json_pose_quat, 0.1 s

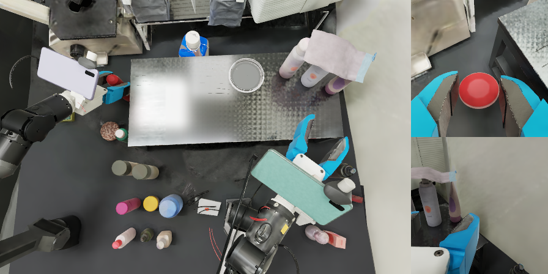R 192 -464 297, 69 -67 -26, -70 -72 0, 74. L 431 53 116, 57 -35 -74, -52 -85 0, 51. Camera 120 -193 855, 15 0 -99, -10 -100 -1
{"right": {"position": [0.192, -0.464, 0.297], "rotation": [0.229, 0.735, -0.298, 0.564], "gripper": 0.074}, "left": {"position": [0.431, 0.053, 0.116], "rotation": [0.097, 0.898, -0.252, 0.346], "gripper": 0.051}}

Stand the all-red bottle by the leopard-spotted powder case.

{"left": {"position": [0.430, 0.053, 0.118], "rotation": [0.097, 0.898, -0.251, 0.347], "gripper": 0.041}}
